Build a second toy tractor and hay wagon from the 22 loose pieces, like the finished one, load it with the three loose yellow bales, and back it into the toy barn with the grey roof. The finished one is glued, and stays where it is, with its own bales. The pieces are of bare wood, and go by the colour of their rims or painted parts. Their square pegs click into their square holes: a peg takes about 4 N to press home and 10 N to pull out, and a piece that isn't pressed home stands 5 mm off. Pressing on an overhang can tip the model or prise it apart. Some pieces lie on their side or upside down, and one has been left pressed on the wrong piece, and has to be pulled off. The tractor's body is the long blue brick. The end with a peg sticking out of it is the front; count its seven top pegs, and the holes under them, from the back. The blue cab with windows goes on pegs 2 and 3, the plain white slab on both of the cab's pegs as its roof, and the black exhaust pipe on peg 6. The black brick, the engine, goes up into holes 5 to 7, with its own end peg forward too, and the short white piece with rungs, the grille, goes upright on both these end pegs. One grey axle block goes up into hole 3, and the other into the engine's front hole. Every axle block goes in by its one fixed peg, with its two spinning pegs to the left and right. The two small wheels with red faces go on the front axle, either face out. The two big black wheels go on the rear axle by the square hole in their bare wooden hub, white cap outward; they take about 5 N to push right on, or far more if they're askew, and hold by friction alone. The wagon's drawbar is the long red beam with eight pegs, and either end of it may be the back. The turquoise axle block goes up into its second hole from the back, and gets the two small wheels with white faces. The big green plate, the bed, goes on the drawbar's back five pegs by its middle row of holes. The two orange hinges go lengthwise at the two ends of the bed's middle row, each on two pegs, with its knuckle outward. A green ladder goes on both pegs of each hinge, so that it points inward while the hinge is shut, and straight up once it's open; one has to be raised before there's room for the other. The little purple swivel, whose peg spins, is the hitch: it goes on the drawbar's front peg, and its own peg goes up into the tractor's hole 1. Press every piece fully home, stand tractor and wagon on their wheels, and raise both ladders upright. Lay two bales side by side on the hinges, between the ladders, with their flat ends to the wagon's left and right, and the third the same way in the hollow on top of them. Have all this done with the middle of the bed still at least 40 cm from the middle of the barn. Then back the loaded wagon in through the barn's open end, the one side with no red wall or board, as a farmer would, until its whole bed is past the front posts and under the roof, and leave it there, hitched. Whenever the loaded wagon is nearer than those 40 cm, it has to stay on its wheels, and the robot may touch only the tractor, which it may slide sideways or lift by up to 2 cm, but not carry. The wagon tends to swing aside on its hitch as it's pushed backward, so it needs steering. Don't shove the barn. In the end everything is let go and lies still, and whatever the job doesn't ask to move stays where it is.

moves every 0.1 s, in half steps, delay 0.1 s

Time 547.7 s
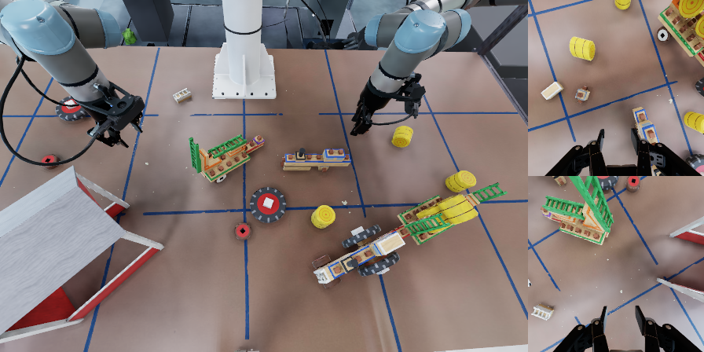C565 R412634341500600500454500411055 L581642365500600500469500405055

L626502678500598500500
L626508678500598500500
L624524675500594500500
L623538673500588500500
L608562650500576500500
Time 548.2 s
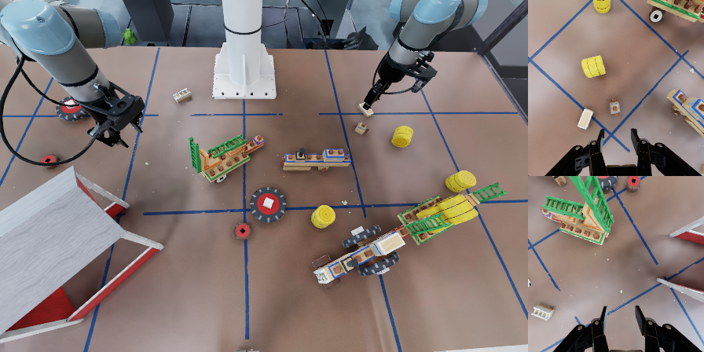C565 R412634341500600500454500411055 L600643392500600500427500432055

L592582629500564500500
L568594592500546500500
L546600561500530500500
L528578537500518500500
L516554521500510500500
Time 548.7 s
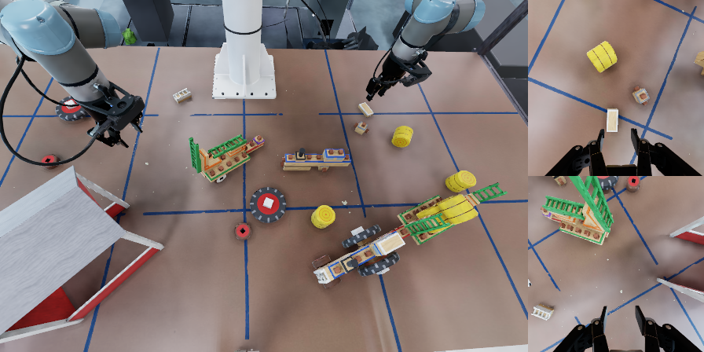C565 R412634341500600500454500411055 L613655409500600500410500457055

L506532510
L502516506
L499508503
L499504503
hold
